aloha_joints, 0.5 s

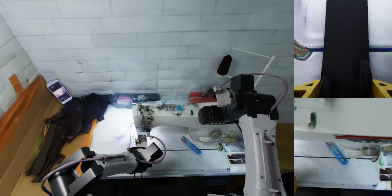R joints -12 77 98 -83 -6 -12, 279 -279 310, 48 2 -88, 4 -100 0, 94. L joints -54 95 44 -21 -26 -50, 244 31 21, 52 3 -85, 1 -100 -3, 46. Camera -85 0 821, 68 -1 -73, -3 -100 -1
[-0.939, 1.650, 0.766, -0.369, -0.449, -0.864, 0.49, -0.206, 1.336, 1.702, -1.447, -0.107, -0.210, 1.00]

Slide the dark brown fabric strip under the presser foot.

[-0.927, 1.654, 0.767, -0.350, -0.428, -0.848, 0.46, -0.206, 1.336, 1.702, -1.447, -0.107, -0.210, 1.00]
